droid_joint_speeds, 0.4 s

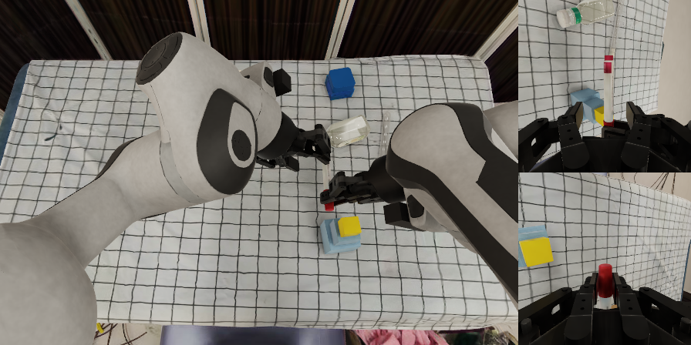R joints -1 -7 -1 -139 42 121 107, 461 -153 243, 0 58 -82, 0 82 58, 17. L joints -7 7 -20 -119 -42 135 -44, 518 -105 279, 0 -57 -82, 0 -82 57, 51. Camera 280 -27 831, 36 1 -93, 1 -100 -1

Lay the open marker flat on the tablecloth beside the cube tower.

[0.00, 0.00, -0.01, 0.01, 0.00, 0.00, 0.00, 1.00, -0.01, 0.01, 0.00, 0.00, 0.00, 0.01, 0.00, 0.40]
